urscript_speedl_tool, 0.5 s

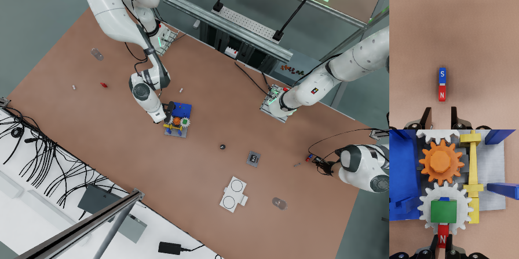R -215 888 257, 2 100 -1, -25 -1 -97, 12. L 729 886 -34, 18 97 18, 72 0 -70, 26. Camera 971, 0 98 19, 100 1 0

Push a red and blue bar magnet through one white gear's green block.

speedl(in_tool([0.003, -0.002, -0.001, 0.01, 0.01, -0.01]), a=5) # right
rq_move(254) # right
speedl(in_tool([0.000, 0.000, 0.000, 0.00, 0.00, 0.00]), a=5) # left
rq_move(181) # left
